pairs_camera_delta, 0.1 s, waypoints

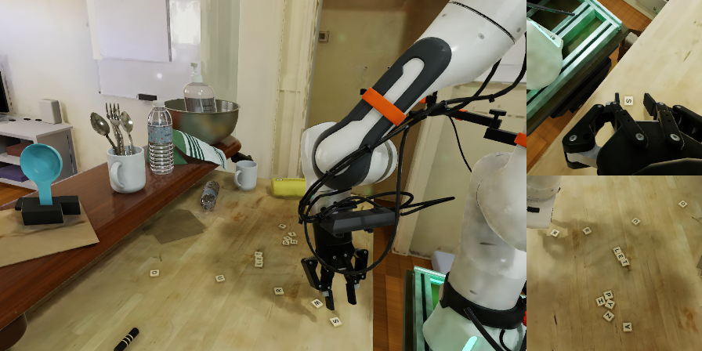R 151 245 638, 11 99 -6, -94 8 -33, 47. Camera 513, 6 -92 -38

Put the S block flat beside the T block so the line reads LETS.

position x=-6 y=+17 z=+5 rotation rx=-0.8 ry=+0.2 rz=+0.5 grip=-9
